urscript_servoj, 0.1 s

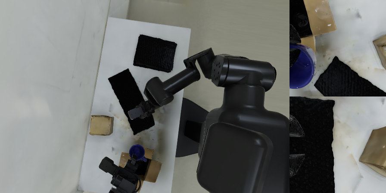R joints 0 -25 34 -116 -37 71 -22, 307 -74 82, 34 23 -91, 55 -83 0, 30. L joints -57 59 -78 -110 135 56 56, 293 172 215, -6 -18 -98, -34 -92 20, 9. Camera 266 -73 1148, 2 -10 -99, -99 -15 0
servoj([0.0058, -0.4345, 0.5969, -2.0275, -0.6504, 1.2330, -0.3778]) # right
rq_move(182) # right
servoj([-0.9991, 1.0267, -1.3634, -1.9162, 2.3562, 0.9753, 0.9755]) # left
rq_move(233) # left

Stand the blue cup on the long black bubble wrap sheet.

servoj([-0.0239, -0.5019, 0.5600, -2.0217, -0.6681, 1.2190, -0.3088]) # right
rq_move(183) # right
servoj([-0.9713, 1.0097, -1.3661, -1.9531, 2.4180, 0.8380, 1.0467]) # left
rq_move(255) # left
